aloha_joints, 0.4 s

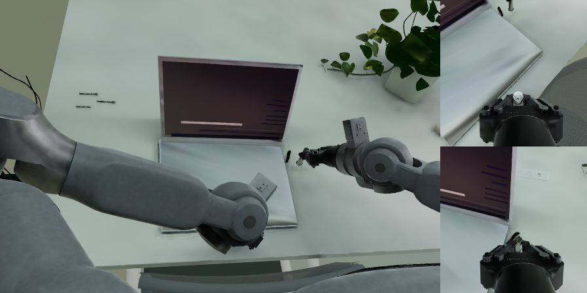R joints -25 37 -41 100 85 -29 34, 555 -209 64, 62 15 -77, 24 -97 0, 13. L joints -7 -55 86 -119 -111 24 -51, 336 -16 62, 29 -29 -91, -71 -70 0, 20. Camera -3 197 847, 58 -18 -79, -10 -98 15
[-0.128, -0.965, 1.493, -2.075, -1.943, 0.413, -0.883, 0.19, -0.429, 0.638, -0.721, 1.750, 1.476, -0.504, 0.590, 0.13]

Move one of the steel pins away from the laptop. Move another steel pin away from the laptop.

[-0.157, -0.793, 1.532, -2.141, -1.888, 0.418, -0.819, 0.00, -0.400, 0.565, -0.753, 1.743, 1.514, -0.461, 0.559, 0.00]
